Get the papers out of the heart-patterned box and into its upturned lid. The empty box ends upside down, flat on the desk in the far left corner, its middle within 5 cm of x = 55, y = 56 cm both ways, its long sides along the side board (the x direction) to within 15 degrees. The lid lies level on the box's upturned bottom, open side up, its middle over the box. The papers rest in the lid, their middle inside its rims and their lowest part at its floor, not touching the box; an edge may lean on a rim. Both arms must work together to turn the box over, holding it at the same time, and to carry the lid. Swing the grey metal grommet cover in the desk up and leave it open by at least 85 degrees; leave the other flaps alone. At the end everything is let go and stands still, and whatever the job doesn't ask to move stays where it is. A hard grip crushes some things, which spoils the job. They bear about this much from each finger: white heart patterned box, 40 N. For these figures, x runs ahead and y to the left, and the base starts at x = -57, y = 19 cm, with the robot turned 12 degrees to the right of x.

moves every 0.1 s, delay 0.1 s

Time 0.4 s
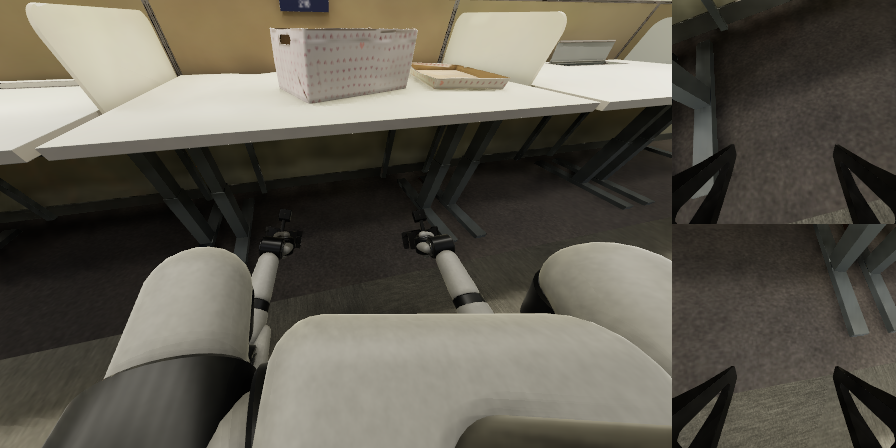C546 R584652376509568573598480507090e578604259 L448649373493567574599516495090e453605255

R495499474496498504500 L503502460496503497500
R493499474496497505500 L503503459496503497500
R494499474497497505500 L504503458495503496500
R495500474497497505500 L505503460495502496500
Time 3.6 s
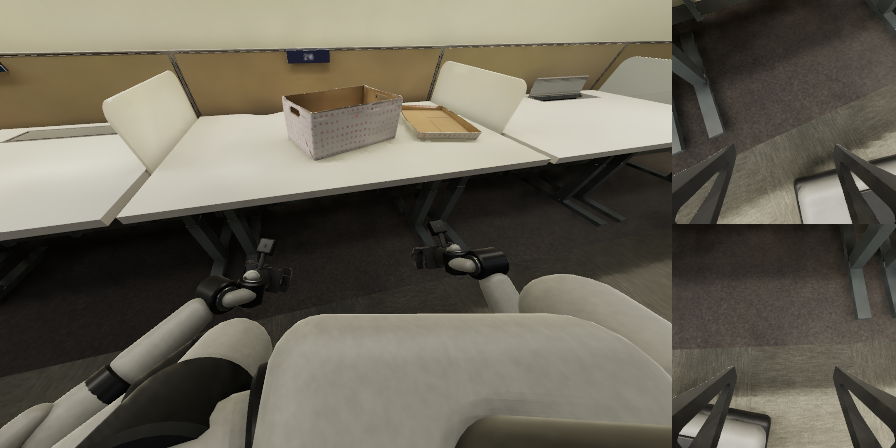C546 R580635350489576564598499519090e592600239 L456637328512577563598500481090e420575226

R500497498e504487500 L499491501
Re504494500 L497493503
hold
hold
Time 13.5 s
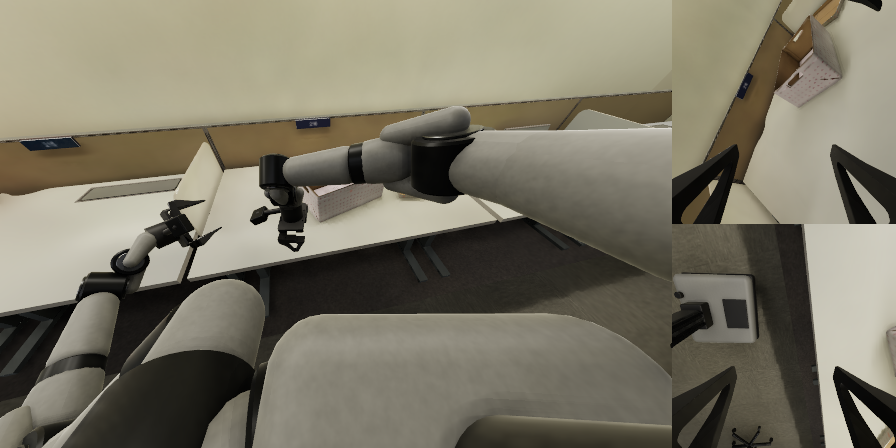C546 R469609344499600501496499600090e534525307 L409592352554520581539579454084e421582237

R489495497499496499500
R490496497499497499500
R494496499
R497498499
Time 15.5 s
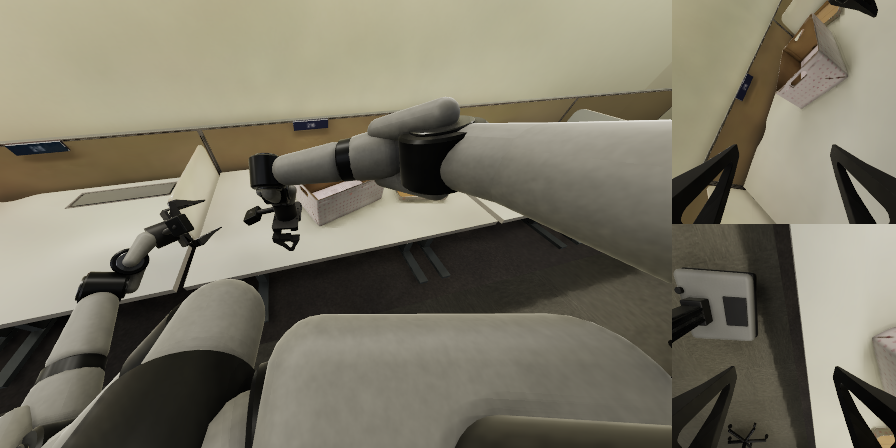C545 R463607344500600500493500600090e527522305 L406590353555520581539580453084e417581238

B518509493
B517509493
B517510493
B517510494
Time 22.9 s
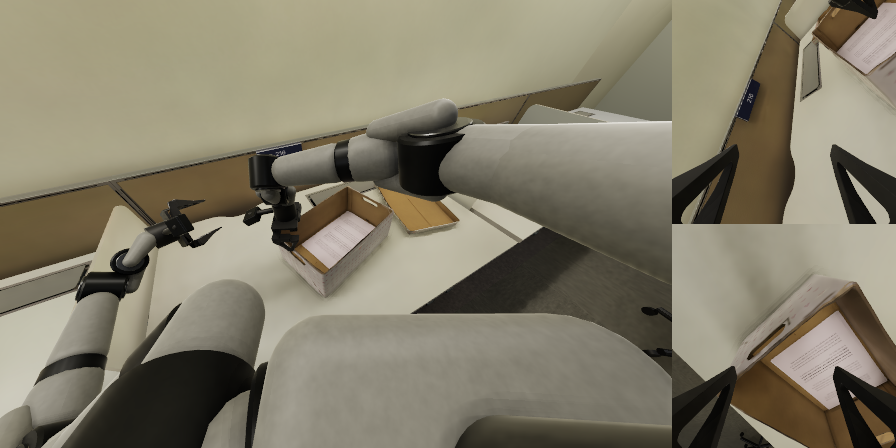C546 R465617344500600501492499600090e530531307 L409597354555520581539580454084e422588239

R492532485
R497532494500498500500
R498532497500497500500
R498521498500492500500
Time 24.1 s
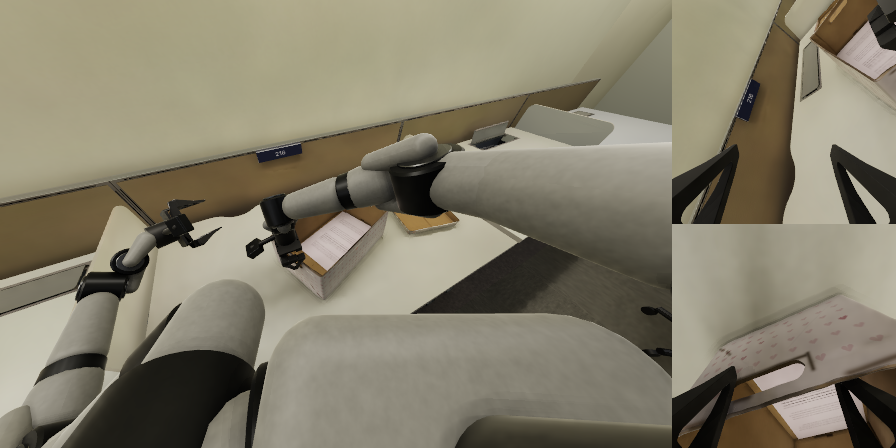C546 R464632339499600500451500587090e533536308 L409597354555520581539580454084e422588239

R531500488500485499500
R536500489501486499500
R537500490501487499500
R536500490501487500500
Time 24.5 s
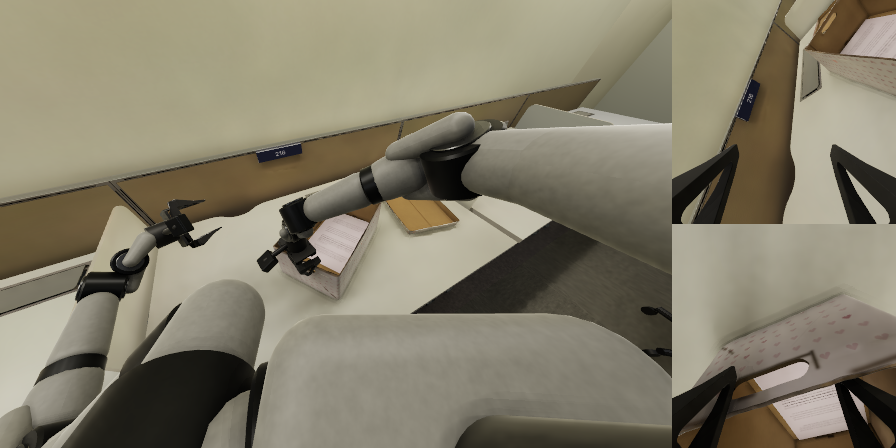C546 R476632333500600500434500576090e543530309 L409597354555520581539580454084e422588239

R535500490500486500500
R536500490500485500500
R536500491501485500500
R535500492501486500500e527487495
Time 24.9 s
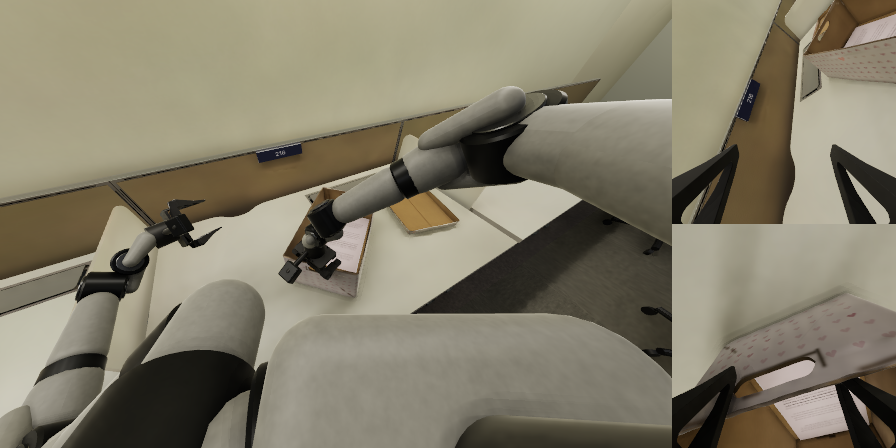C546 R489632328500600500420500560090e553524309 L409597354555520581539580454084e422588239

R534499492500486500500e526488495
R534500492500486500500
R533499494500485500500
R531499495500485500500
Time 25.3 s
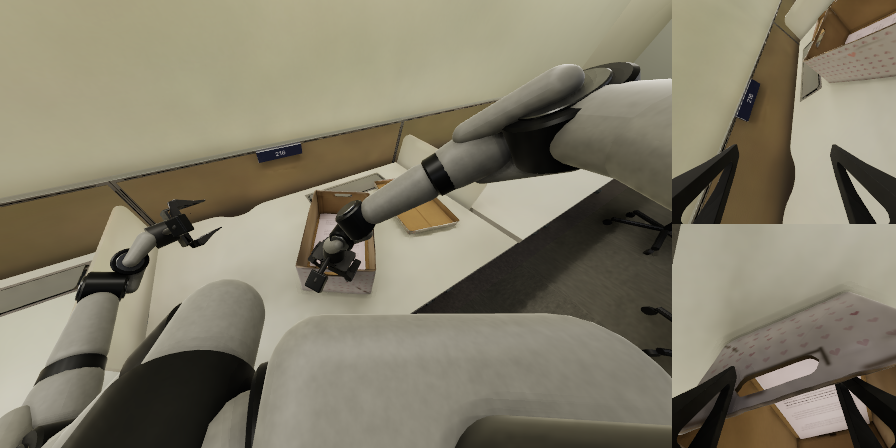C546 R501632325500600500409500542090e562519306 L409597354555520581539580454084e422588239

R530499497500485500500
R527498497500490500500
R525497498500495500500
R514495498500504501500
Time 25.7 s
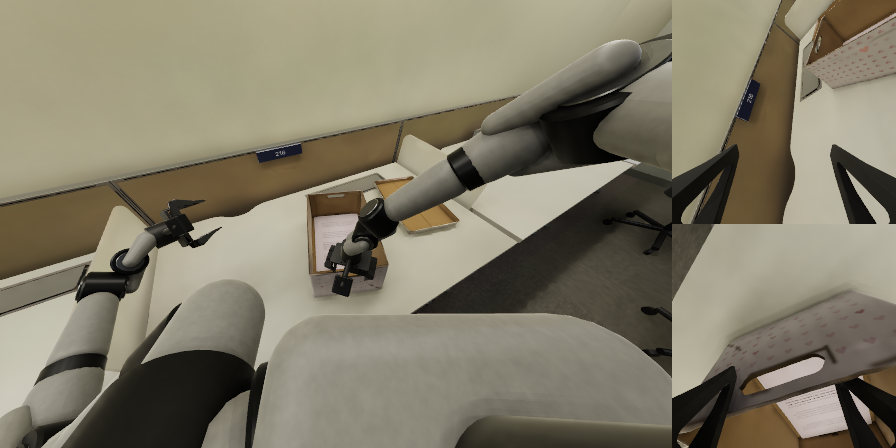C546 R512632325501600500404501528090e567515304 L409597354555520581539580454084e422588239

R505494498500512501500e513499497
R499482498500512501500e513493494
R499472499499508501500
R502466499499505500500
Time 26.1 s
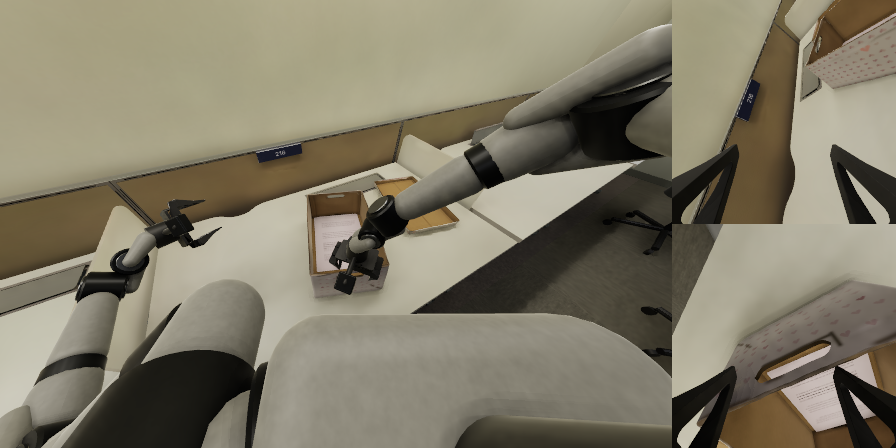C546 R513626324500600499408500539090e571511301 L409597354555520581539580454084e422588239

R501463503501504500500
R500477500
R500491498
R500499497
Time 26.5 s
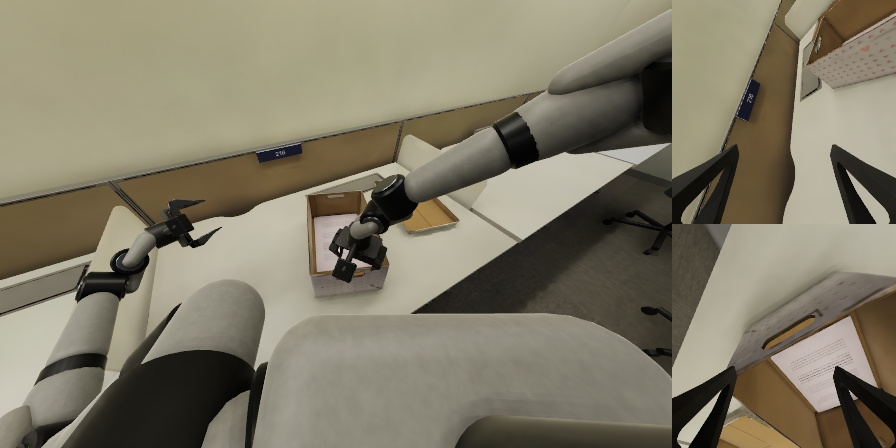C546 R513617326500600502410499543090e573505297 L409597354555520581539580454084e422588239

R500500496
R500500496
R500500496
R500500498
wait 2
R500498505501505501466 L515499500
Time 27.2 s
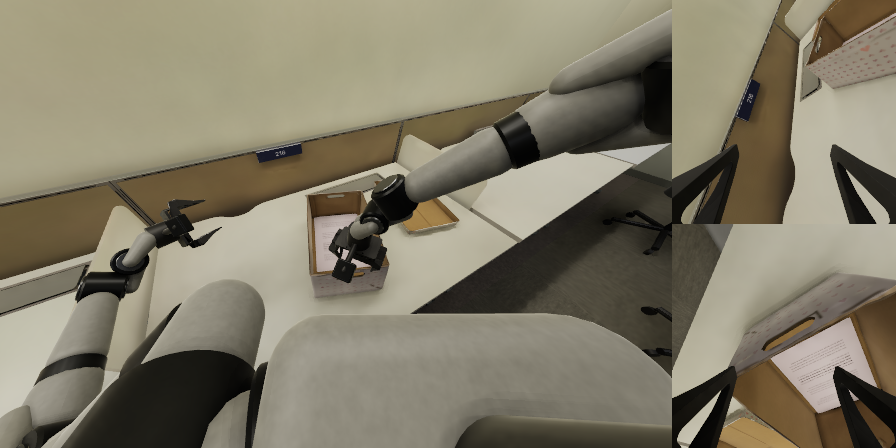C546 R513617325500600501410499543090e574505297 L409597354555520581539580454084e422588239

R500496511503509503466 L530499499
R501495516505511504479 L538499499
R499494517506512505500 L534502498
R498494516506512505500 L534501498500497499500
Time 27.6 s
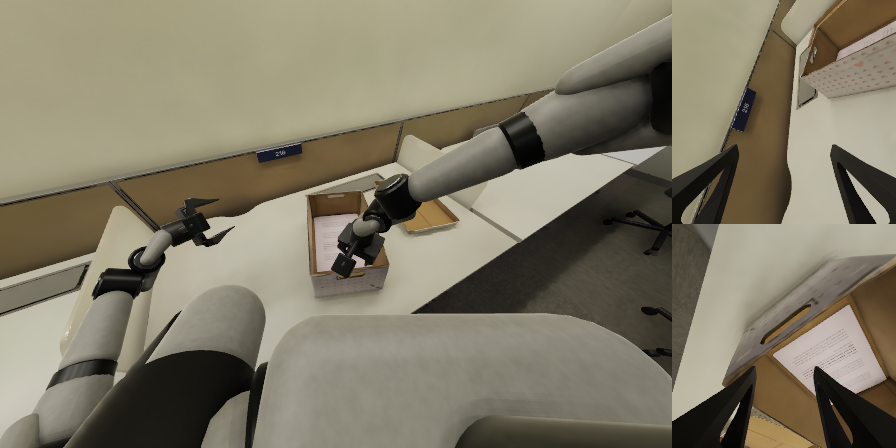C546 R515616329497600506416494554054e575506296 L423597355556521580538579452084e425590234

R498494515506511505500 L534498499
R499494516506511505500 L534499499
R499494517506512505500 L534500499
R499494517506512505500 L535499499
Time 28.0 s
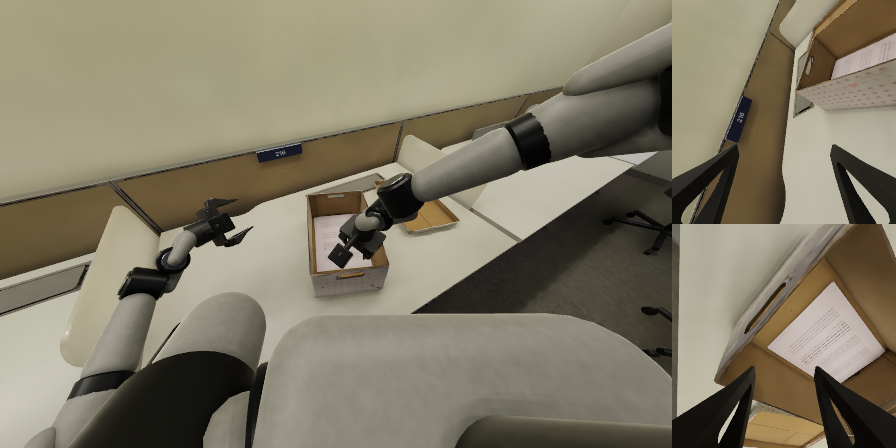C546 R515614335492599514427485566055e577506296 L437596355554521581539580454084e429594230

R499494516505512505500 L535501499501498499500
R499494516505512504500 L535499499e514510492
R499494516506511504500 L535499499e514510493
R499496510504506503500 L519498500
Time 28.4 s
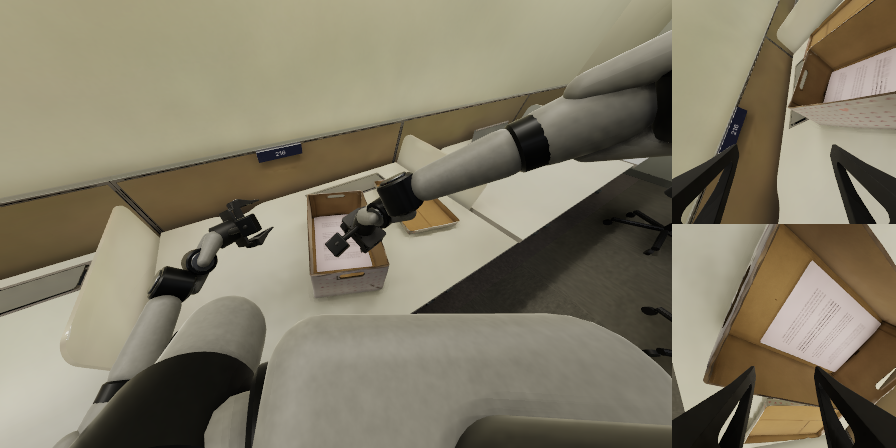C546 R514612341489597522439476576055e578508297 L452597354554521582539580454084e432596227

R499495513505509504500 L505498500
R500493519507515505500 L498498500
R500492521508516506500 L497499500
R500495517506513505500 L497499500
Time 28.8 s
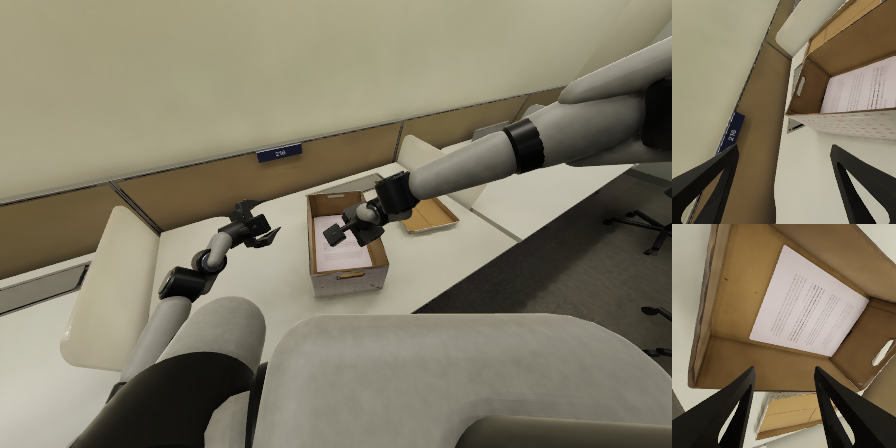C546 R514610347487594531454467582055e579510298 L454597354554521581539579454084e433597227

R501496514505511504500 L497499500
R500497510503506502500 L498499500
R501497509503505501500
R501496510503506502500e504508503 Le505503500
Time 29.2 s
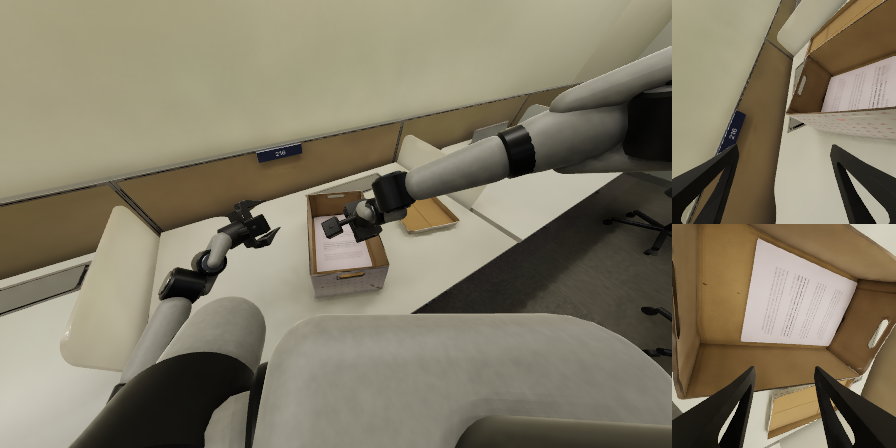C546 R514610350487593536463462585055e580514299 L453597354553520582540579455084e434598226

R501495512504507502500e504509504 Le506504501
R502497511504507502500 L501499500
R501497510504506502500 L503499500
R500496509503505502500 L502499500
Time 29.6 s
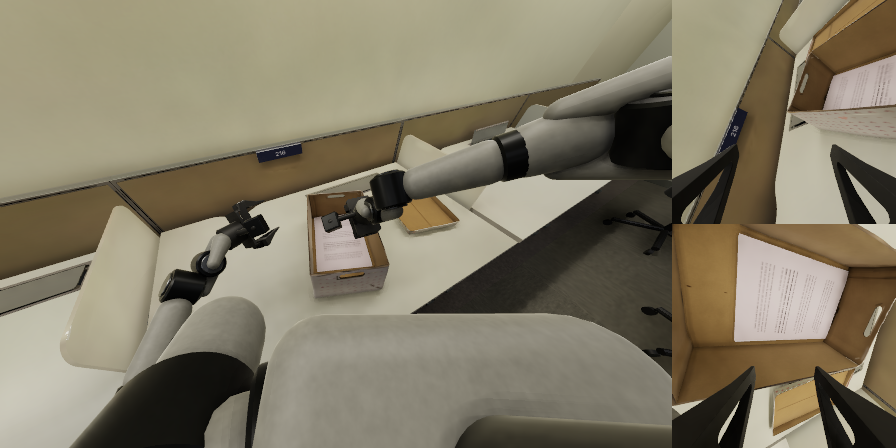C546 R514608354487591541472458586055e581516300 L452597354552520583541580455084e435598226

R501497506502503501500 L502499500
R501497504
R502498504
R502498504
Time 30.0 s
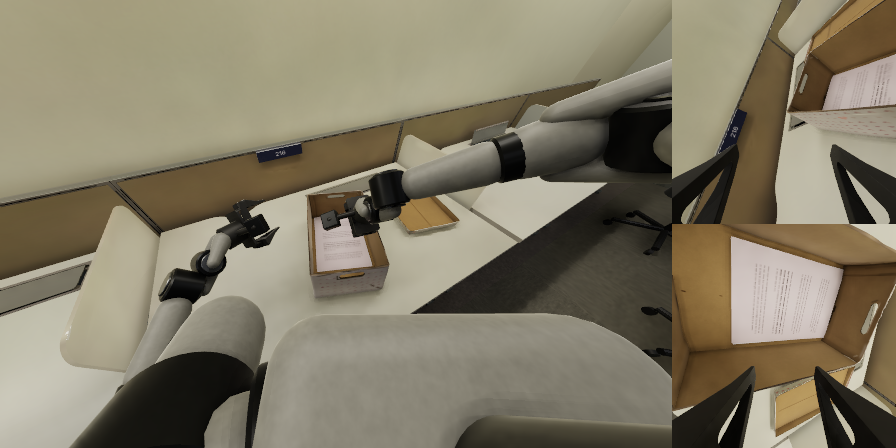C546 R514608354487590541474457586055e582517301 L452597354552520583541580455084e435598226

R502498504
R502498503
R501498502
R501498502
hold
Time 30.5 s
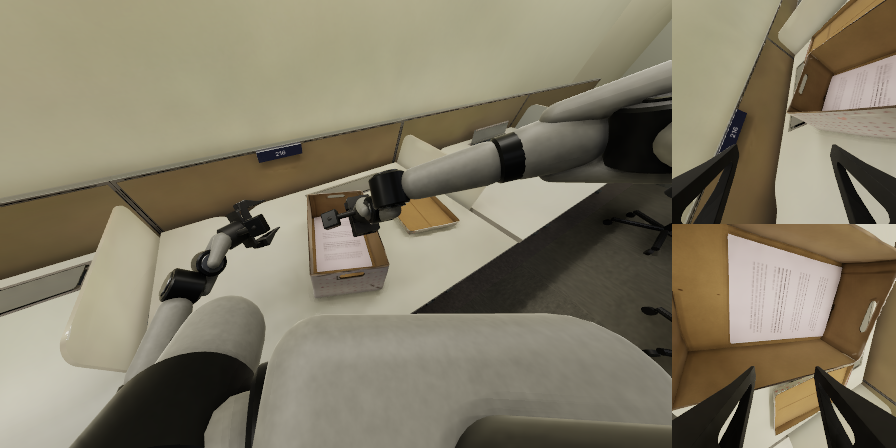C546 R514608355487590542475456586055e582517301 L453597354553520583541580455084e435599227

hold
hold
hold
B502497501
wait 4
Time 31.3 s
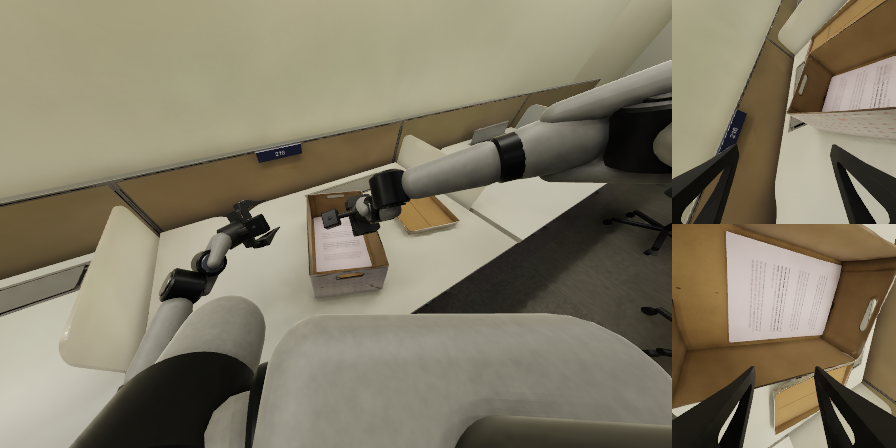C546 R512606349488590542475456586055e579516295 L450595348553520583541580455084e433597220

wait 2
R500514498494503499500
R500530496488506497500
R498528493489505498500
R493528490489503499500
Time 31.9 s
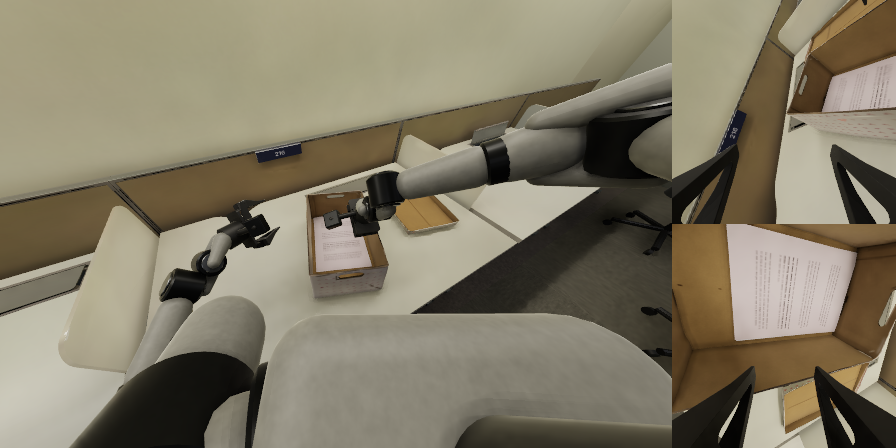C546 R514614349492594534480465591055e577520298 L450595348553520583541580455084e433597220

R496531493487505498500
R497529494489505498500
R495530492491503499500
R495533494491502499500
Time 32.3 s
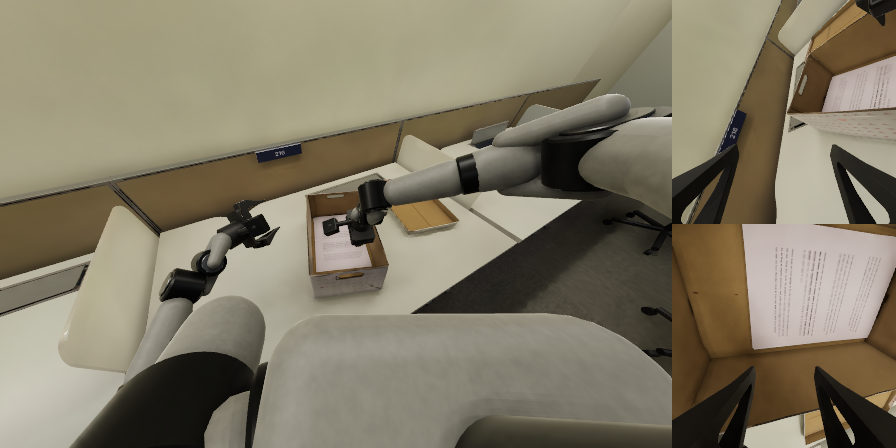C546 R514625348497597522485477596055e572527301 L450595348553520583541580455084e433597220

R496537494491502499500
R493537494493500500500
R493538494495499500500
R495536494495499500500
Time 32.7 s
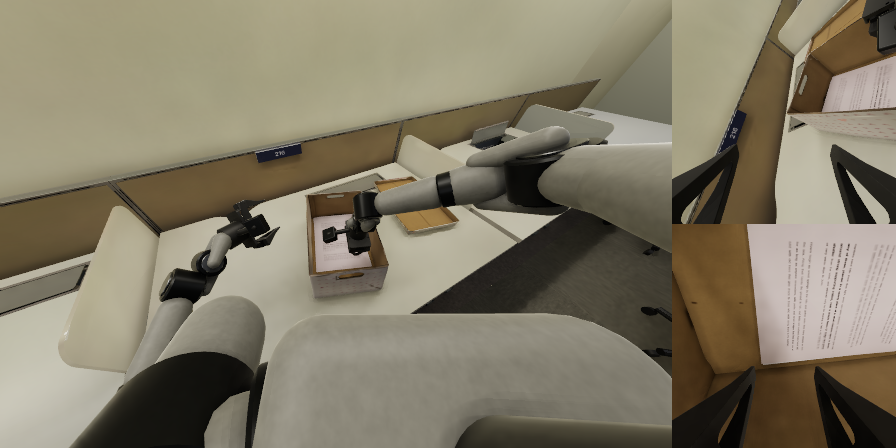C546 R514639348499599514488486598055e568536303 L450595348553520583541580455084e433597220

R495523494497499500500
R494517495498499500500
R494516497498498500500
R496518497e497516500
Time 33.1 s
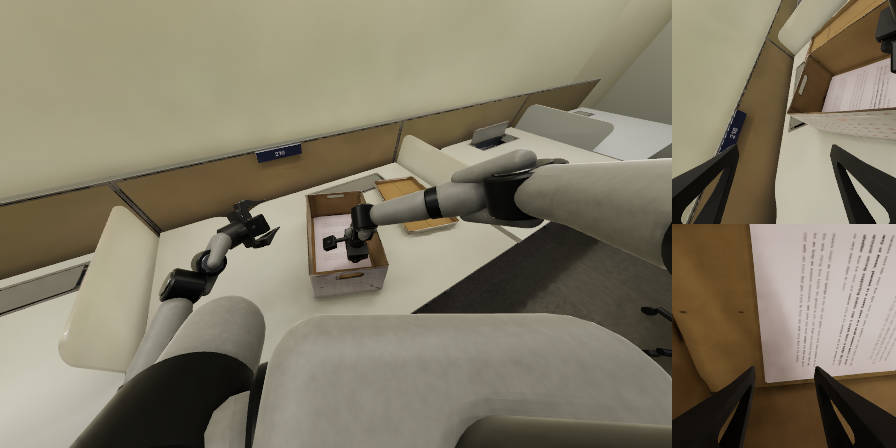C546 R514648348499599511488489599055e566543304 L450595348553520583541580455084e433597220

R496515495e498514500
R495512495498500501500
R497508499
R495507498498499501500
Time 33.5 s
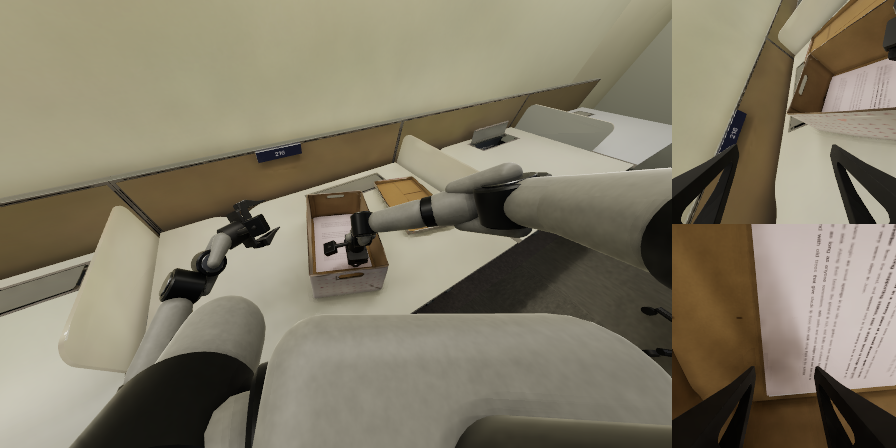C546 R515653347500600509488491599055e565547304 L450595348553520583541580455084e433597220

R493507497
R494507498
R494506498
R494503497
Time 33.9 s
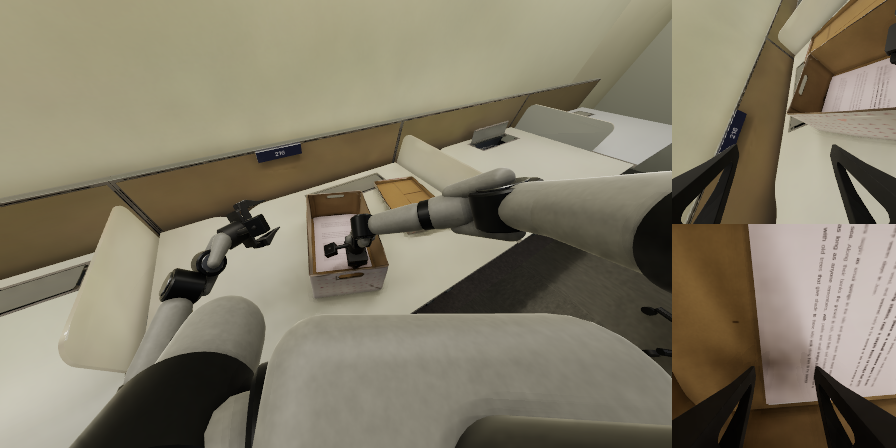C546 R514656347500600508488492599055e564549304 L450595348553520583541580455084e433597220

R495500498
R495499499
R495499499
R495499498
R495499498
R495499498
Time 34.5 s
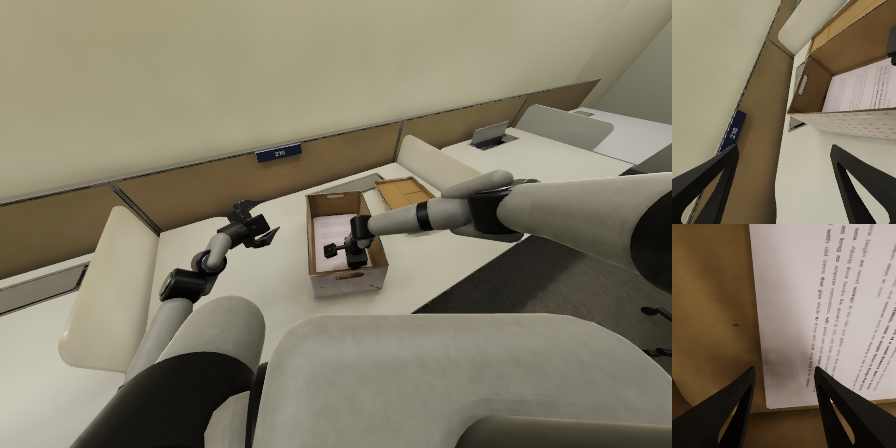C546 R514656347500600508488492599055e564549304 L450595348553520583541580455084e433597220

R497499499
R498499499
hold
hold
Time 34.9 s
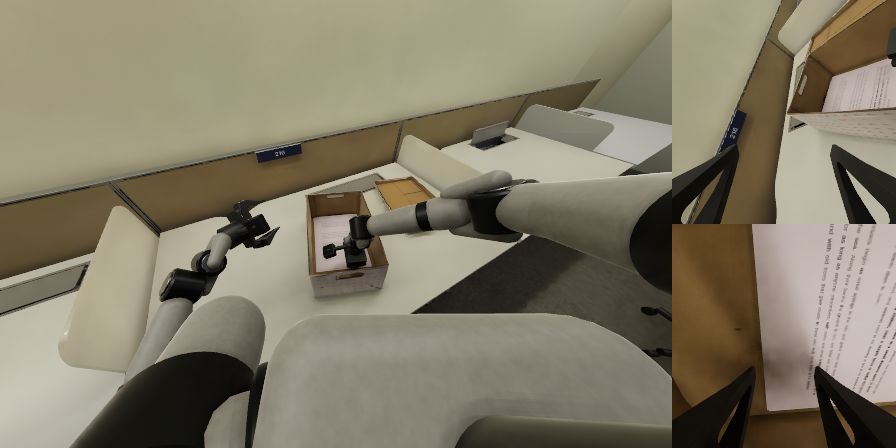C546 R513657346499600508487492599055e563549304 L450595348553520583541580455084e433597220

R499500500
hold
R499501500
R500501500
R500502500
R500502500
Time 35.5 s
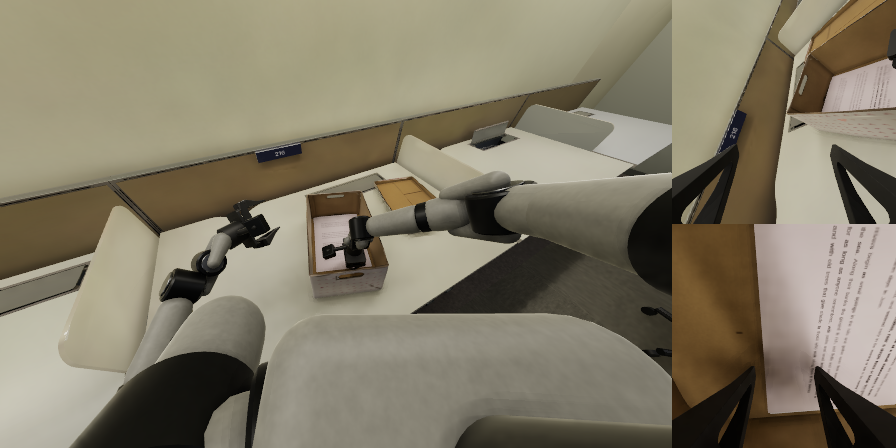C546 R512657346499600507487493599055e563550304 L450595348553520583541580455084e433597220

R501502501
R500501501
R500501501
R499502501
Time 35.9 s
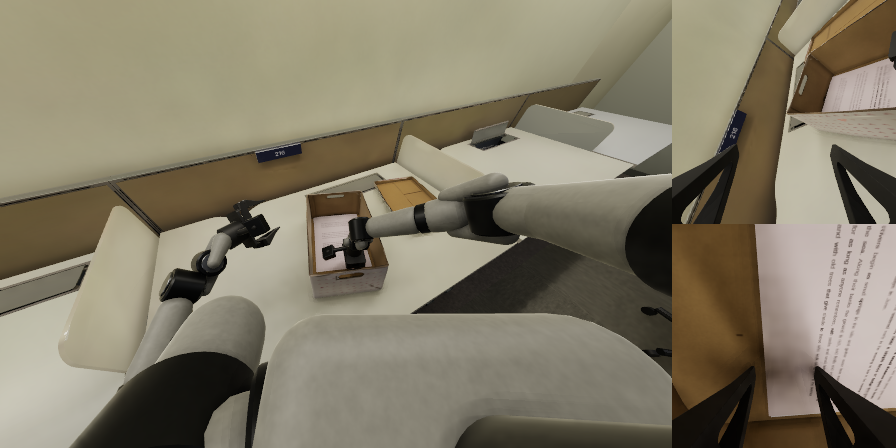C546 R512658346499600507487493599055e563551304 L450595348553520583541580455084e433597220

R500502501
R500502501
hold
R500501501
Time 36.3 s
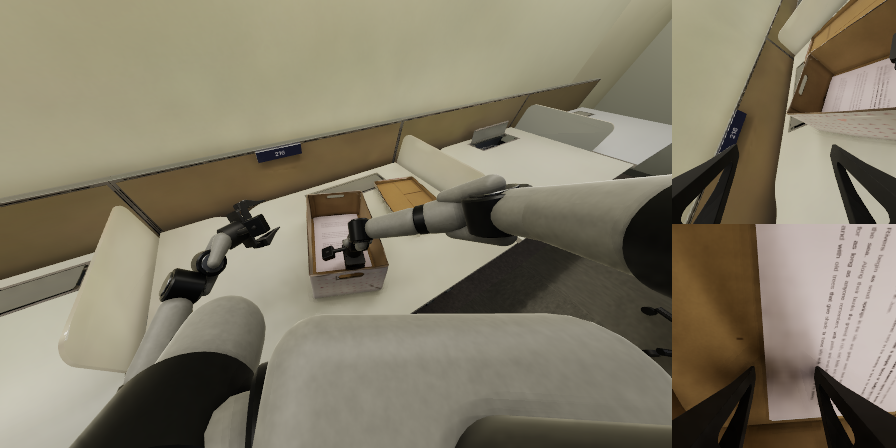C546 R512659346499600507487493599055e562551304 L450595348553520583541580455084e433597220

R500500500
hold
R500499500
R501498499
R501497499
R501497500
R502497501
R503498501
R503498501
